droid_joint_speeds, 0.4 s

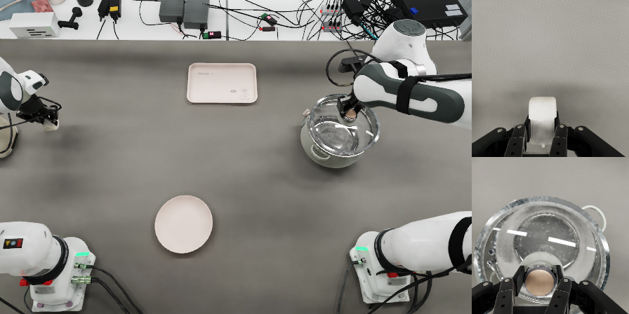R joints 9 -12 2 -142 0 129 1, 437 -427 229, -1 0 -100, 21 -98 0, 48. L joints 4 13 12 -136 -4 148 12, 486 660 87, -1 0 -100, 12 -99 0, 32. Camera -77 -10 1032, 40 -3 -92, -2 -100 3

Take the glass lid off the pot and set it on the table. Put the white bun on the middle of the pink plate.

[0.00, 0.35, 0.03, 0.40, -0.02, -0.04, -0.23, 0.91, -0.15, -0.18, -0.07, -0.24, 0.08, 0.06, -0.27, 0.64]
